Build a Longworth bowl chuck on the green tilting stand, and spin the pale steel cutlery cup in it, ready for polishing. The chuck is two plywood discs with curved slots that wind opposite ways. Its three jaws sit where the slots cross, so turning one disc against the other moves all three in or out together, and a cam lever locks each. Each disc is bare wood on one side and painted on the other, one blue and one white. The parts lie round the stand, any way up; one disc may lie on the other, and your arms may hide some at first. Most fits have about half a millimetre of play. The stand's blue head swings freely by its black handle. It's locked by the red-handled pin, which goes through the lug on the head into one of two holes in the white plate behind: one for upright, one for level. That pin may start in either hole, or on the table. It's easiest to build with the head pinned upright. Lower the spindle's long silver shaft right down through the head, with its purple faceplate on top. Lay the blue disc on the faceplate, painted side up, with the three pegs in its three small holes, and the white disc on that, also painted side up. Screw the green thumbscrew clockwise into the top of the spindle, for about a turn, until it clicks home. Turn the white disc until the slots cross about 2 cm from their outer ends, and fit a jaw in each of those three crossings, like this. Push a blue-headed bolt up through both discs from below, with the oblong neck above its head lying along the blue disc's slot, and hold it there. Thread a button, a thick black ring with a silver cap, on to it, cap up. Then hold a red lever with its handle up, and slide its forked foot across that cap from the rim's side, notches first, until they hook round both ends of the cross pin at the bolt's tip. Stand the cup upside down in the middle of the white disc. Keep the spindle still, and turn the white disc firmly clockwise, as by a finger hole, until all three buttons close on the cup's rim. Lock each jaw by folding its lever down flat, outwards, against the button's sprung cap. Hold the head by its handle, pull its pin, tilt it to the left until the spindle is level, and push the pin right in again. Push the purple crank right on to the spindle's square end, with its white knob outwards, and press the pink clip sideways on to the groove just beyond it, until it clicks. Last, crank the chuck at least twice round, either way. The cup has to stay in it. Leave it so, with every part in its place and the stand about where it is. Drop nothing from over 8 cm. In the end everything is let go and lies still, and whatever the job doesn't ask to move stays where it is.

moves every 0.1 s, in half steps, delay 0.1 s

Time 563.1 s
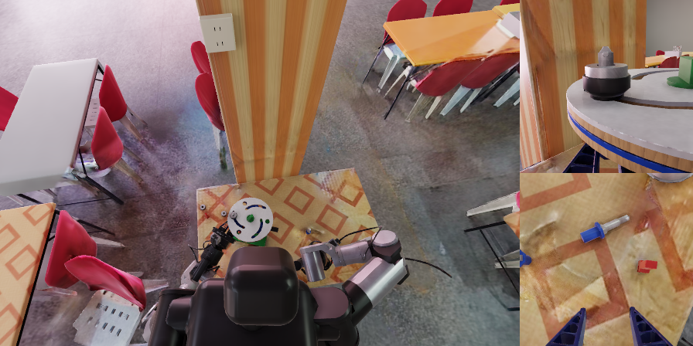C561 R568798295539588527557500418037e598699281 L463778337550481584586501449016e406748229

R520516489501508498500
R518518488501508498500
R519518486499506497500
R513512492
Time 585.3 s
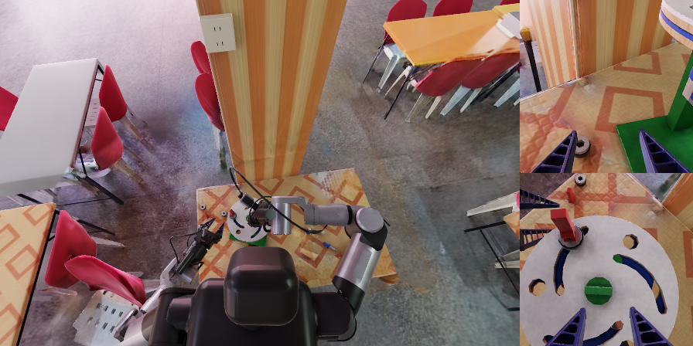C561 R486748333457583535558495581037e577684300 L440792339543525587590495457054e390737225

R527512497502504501500 L486510510489496505500
R524510497 L487508508492496504500
R523512494502504501500 L489506509493498503500
R524512497504504501500 L488510511491496503500
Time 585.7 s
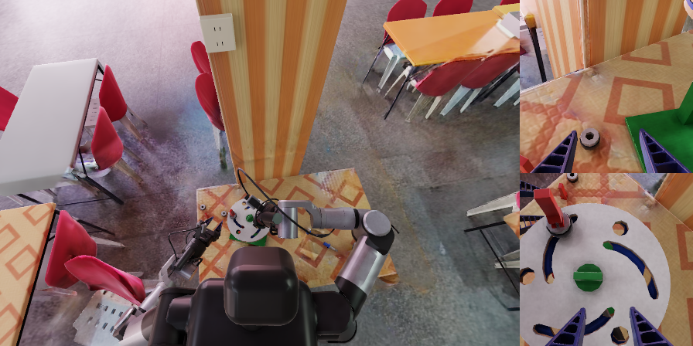C561 R491750333458582538560494579037e582685297 L438794341541532586591494459054e389737227

R527514497503504502500 L486510513491496503500
R527512497503504502500e525516481 L488508511489496502500
R528514495502506501500 L486510510491496503500
R525510495502506501500 L488508511492498504500
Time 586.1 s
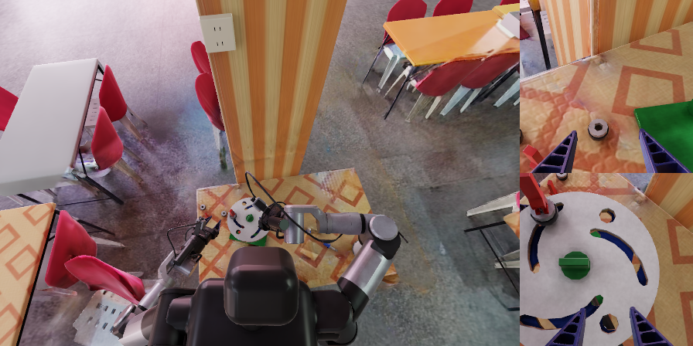C561 R497753332458581541563493577037e588687293 L435797343537539584592494462054e389737229

R526510498503504502500 L486510510491496503500
R524510497503504502500 L486508510491496503500
R525514495503504502500 L488508511491496503500
R525514495503504502500 L486508513491496503500
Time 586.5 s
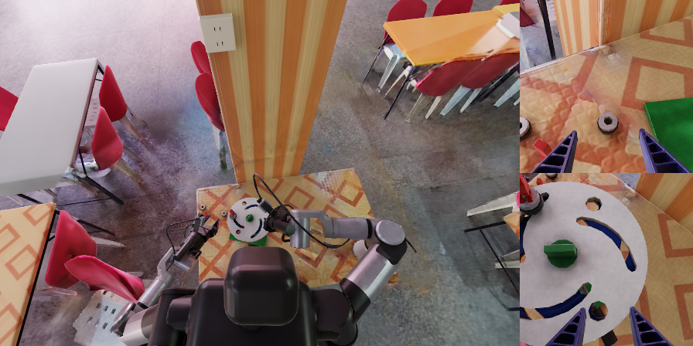C561 R502754332458579546566492575037e592688290 L432799345534546582594493465054e388736231

R528516495502506501500 L485508511491496503500
R525514495502506501500 L485510511491496503500
R526514494503504502500 L485510511491496503500
R525514495503504502500 L483510510491496503500
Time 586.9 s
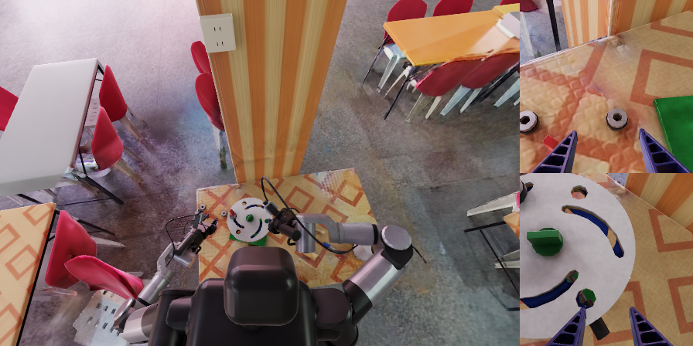C561 R508756332459577549569490572037e596689285 L429801347531552580595493468054e388736234

R526516494502506501500 L483510510492494504500
R525514495502506501500 L483512510492494504500
R526516494503504502500 L486512510491494503500
R525516495503504502500 L485512511491494503500
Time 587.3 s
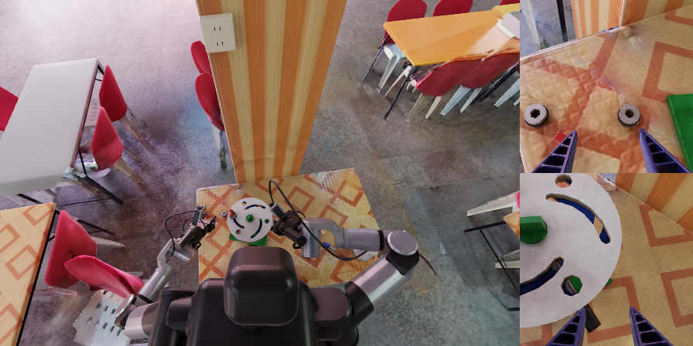C561 R513759332460575553572489569037e600689280 L426803349526558577596494473054e388737237

R526518494502506501500 L485510511491496503500
R525516495503506502500 L486512510489496502500
R525516493502504501500 L484512509491494503500
R525516493502506501500 L485512507491494503500
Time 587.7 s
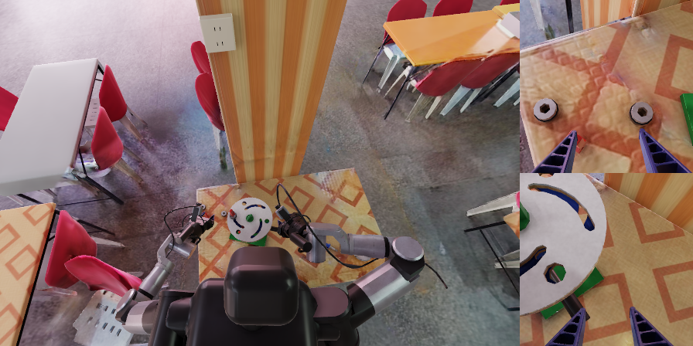C561 R518762331462573556575489566037e604690275 L423805351522563574597493477054e388736242

R525516495503506502500e515514471 L486512510491494503500
R525520493502504504500e516514470 L485512511491494503500
R525516495503506502500 L486512510491494503500
R525516495503506502500 L487512508491496503500
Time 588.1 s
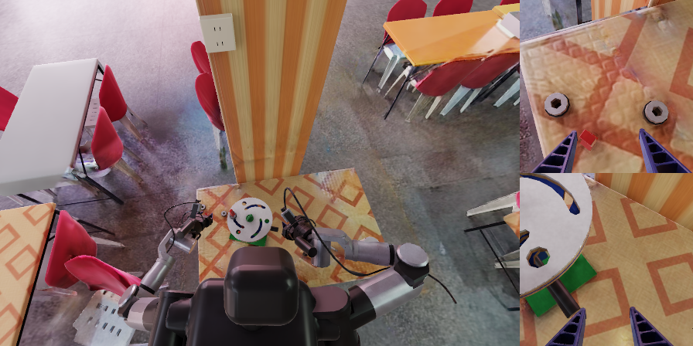C561 R524765330463571560578488562037e607691270 L420807354517569571598494481054e388736246

R523516494503506502500 L487514508491496503500
R525516495503506502500 L484514509491494503500
R522516496503506502500 L485512507491494503500
R525520495503506502500 L487512508491494503500
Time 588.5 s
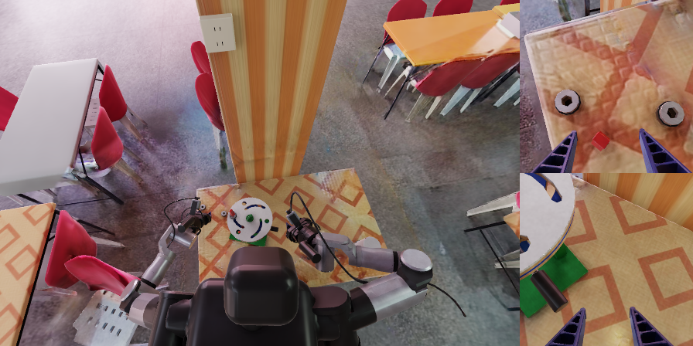C561 R529767330465568564581488558037e609692265 L417809356513573567599495485054e389736250

R523520494503506502500 L487514508492494502500
R526520494502508501500 L487514508490494500500
R523520494503506502500 L487514508489494502500
R525518495503506502500 L488512511491494503500
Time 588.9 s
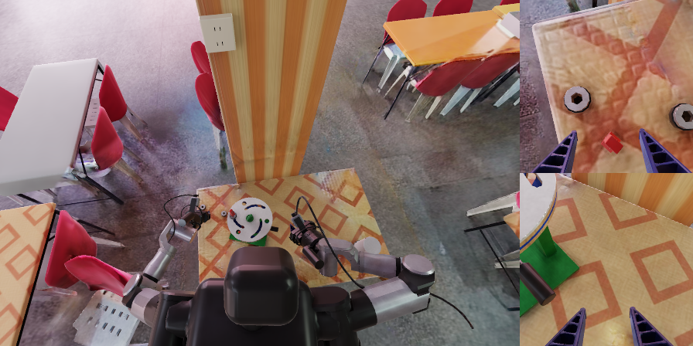C561 R533771329466565568583488554037e610693261 L414811358510578562599496490054e390736255

R525520495502506501500 L488512506491494503500
R524518497504506501500 L487512505491494503500
R524520497505508503500 L487514508491494503500
R522522496503508502500 L487514508491494503500
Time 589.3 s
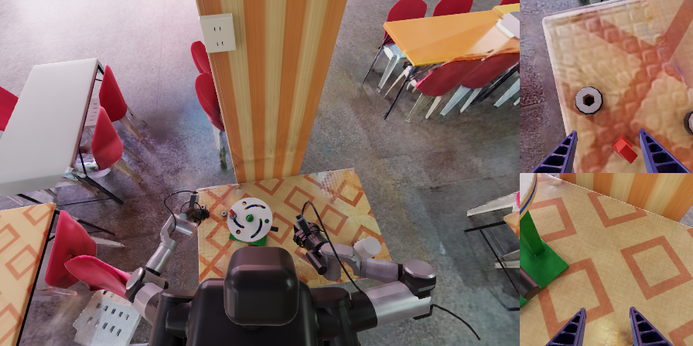C561 R538774329469562572586487549037e612695257 L411813360505582557600498495054e392735260

R522522496503506502500 L487512508491494503500
R522520496505506503500 L487512508491494503500
R523522494503508502500 L487514508492494502500
R521522495503508502500 L487514508492494502500
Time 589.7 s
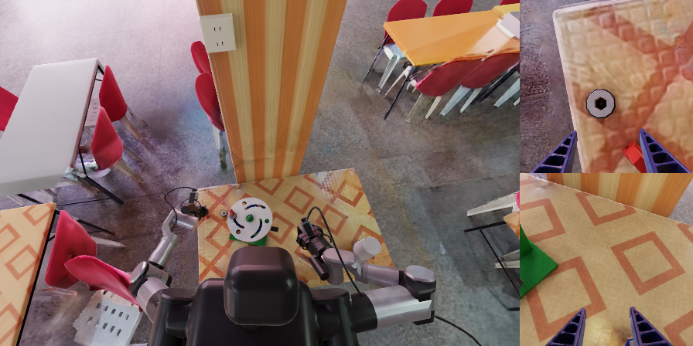C561 R543778328471560575589488544037e612698253 L408815362501585553600499499054e394735265

R519522496504506501500 L492510502493496503500
R521524495504508501500 L498504499
R521524495505508503500 L499504497
R521524495503508502500
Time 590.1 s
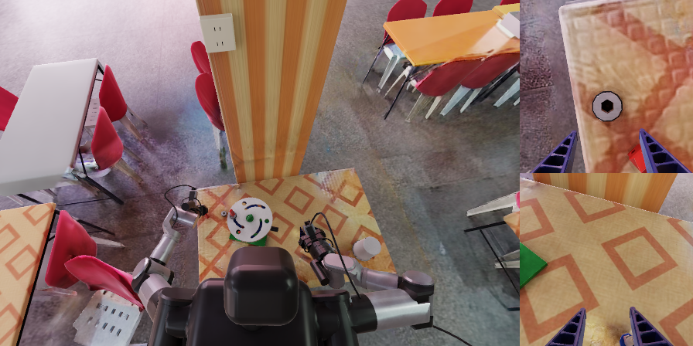C561 R547783327475556579592487538037e612702249 L407816363500586551600500501054e396734268

R521526495503508502500
R519524496505508503500e496528471
R521524495503508502500e496526471
R519524494503508502500
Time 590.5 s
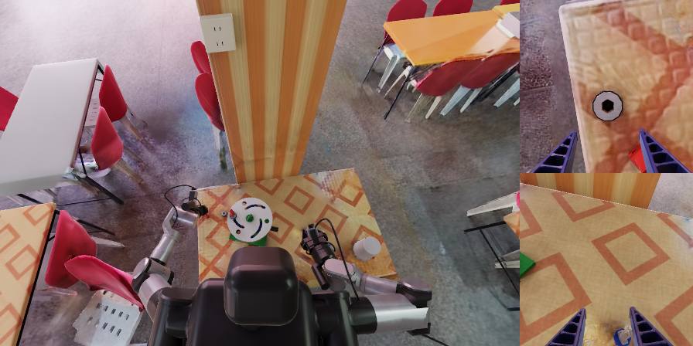C561 R551787327478553582594488533037e611706245 L407816362500586550600500501054e396734268

R516526494506508502500
R516528494505508503500
R518528495503508502500
R518526495504508501500
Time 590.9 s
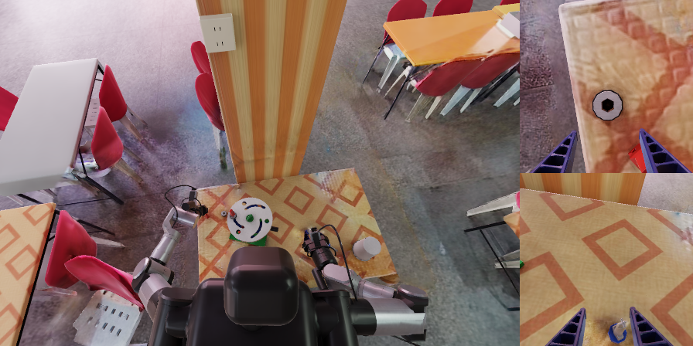C561 R554791326482549585596489527037e609712240 L407816362500586550600500501054e396734268

R516526494506508502500
R518526495505508503500
R516528494503508502500
R513528495504508501500
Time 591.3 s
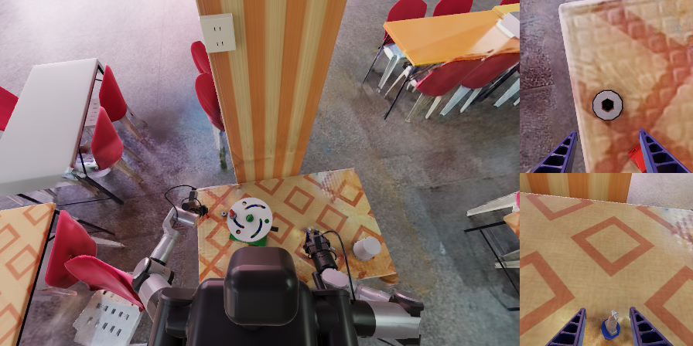C561 R557796326485545588597490521037e607717237 L407816362500586550600500501054e396734268

R512530494506510502500
R513530495505510503500
R512530494505508503500
R513528495506508502500
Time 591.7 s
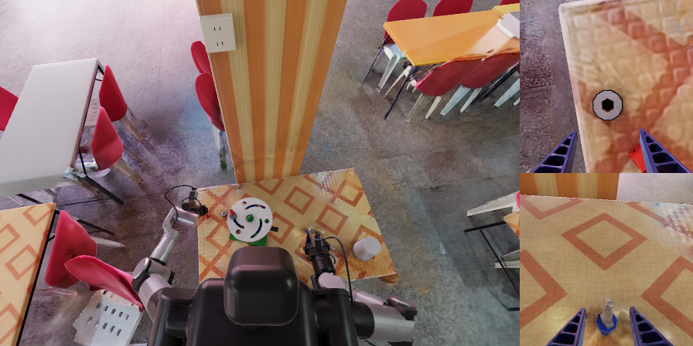C561 R559802325490540591599492514037e603723234 L407816362500586550600500501054e396734268

R512526494504508501500
R508526496504508501500
R505530493503508502500
R503532492503508502500
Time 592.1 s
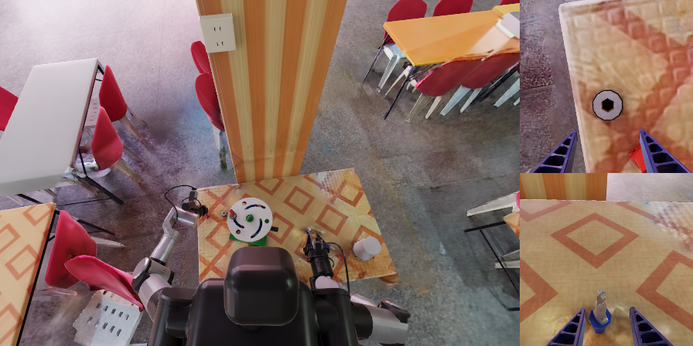C561 R560807325495537593599493508037e599729232 L407816362500586550600500501054e396734268

R504532491503508502500
R503532492505508503500
R505530493504508501500
R503528495504506501500
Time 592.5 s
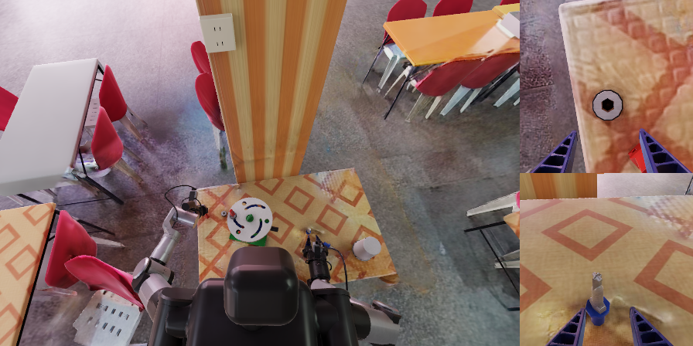C561 R561813323500533594600495501037e594734231 L407816362500586550600500501054e396734268

R501516496
R498516496500504500500
R494516498502504501500
R492518497503504502500
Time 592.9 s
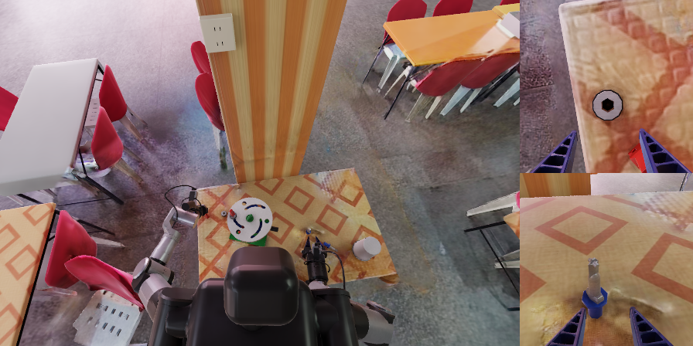C561 R561816323503531595600497498037e590738231 L407816362500586550600500501054e396734268

R495518497
R493516495503502499500
R495512497
R493514495500502500500
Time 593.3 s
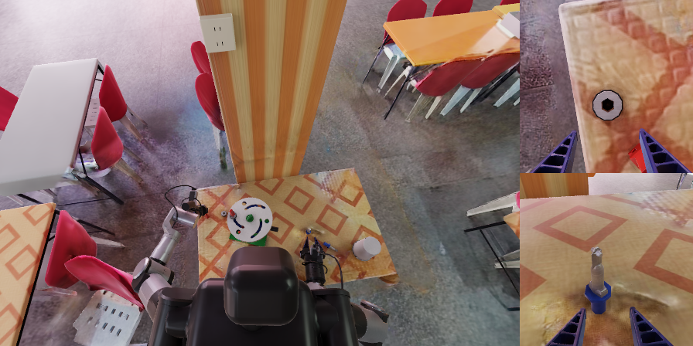C561 R560819323505529596600497496037e586741231 L407816362500586550600500501054e396734268

R496510499502504501500
R494510498
R495510497
R497508498
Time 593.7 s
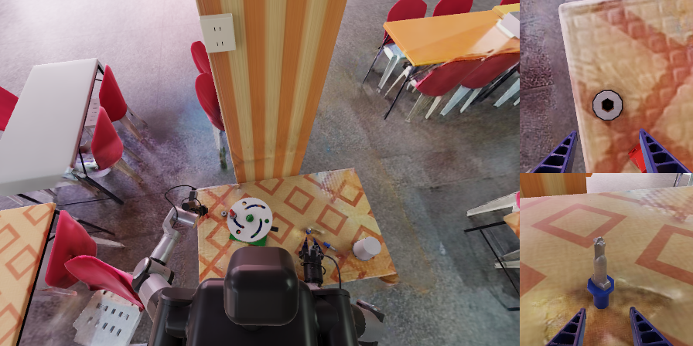C561 R560821322507528596600498494037e584743231 L407816362500586550600500501054e396734268

R496508499502502501500
R494508498
R493508495
R497508498500502500500
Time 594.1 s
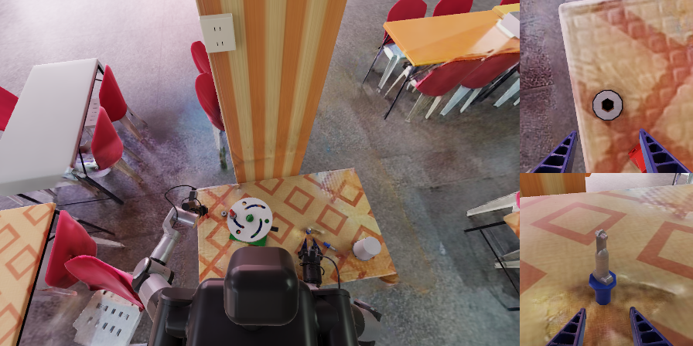C561 R559822322508528596600498493037e582744232 L407816362500586550600500501054e396734268

R496508499
R494508498
R497508498503502499500
R495508497
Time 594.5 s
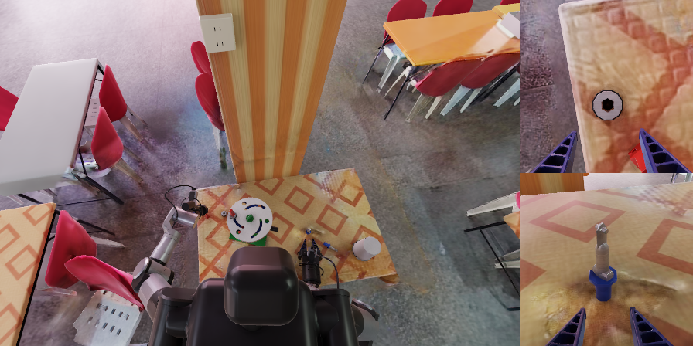C561 R558823322509526596600499491037e580745232 L407816362500586550600500501054e396734268

R495508497
R498504499
hold
hold
